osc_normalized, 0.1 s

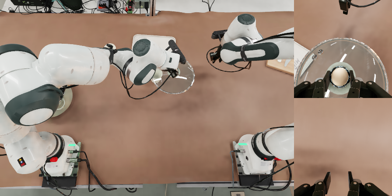R 497 -371 123, 7 -4 -100, 12 -99 5, 39. L 385 -89 212, 22 -49 -84, -90 -43 1, 43. Camera -93 68 1033, 36 -1 -93, -1 -100 1

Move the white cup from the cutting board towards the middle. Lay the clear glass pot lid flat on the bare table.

[0.027, -0.166, -0.004, 0.005, -0.010, -0.062, 0.15, -0.035, -0.165, -0.011, 0.000, 0.000, 0.000, 0.93]
